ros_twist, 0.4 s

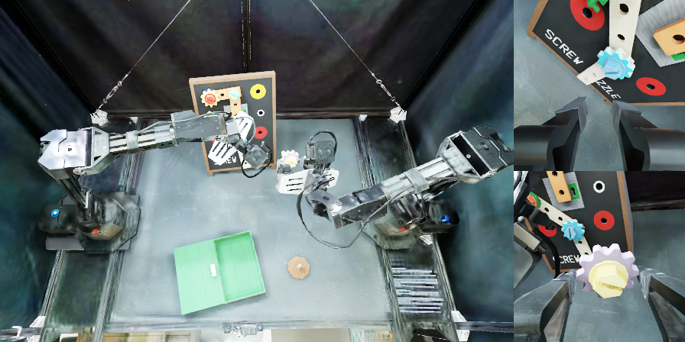R 74 -112 289, 83 33 -46, 22 -94 -27, 54. L 176 38 219, 35 -10 -93, 73 -59 34, 20. Camera -286 -20 962, 44 -1 -90, -1 -100 0

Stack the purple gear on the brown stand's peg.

right_twist: {linear: {x: -0.082, y: 0.062, z: -0.039}, angular: {x: 0.02, y: 0.01, z: 0.10}}
right_gripper: {position: 0.012}
left_twist: {linear: {x: -0.018, y: 0.004, z: 0.005}, angular: {x: -0.17, y: 0.30, z: 0.11}}
left_gripper: {position: 0.026}
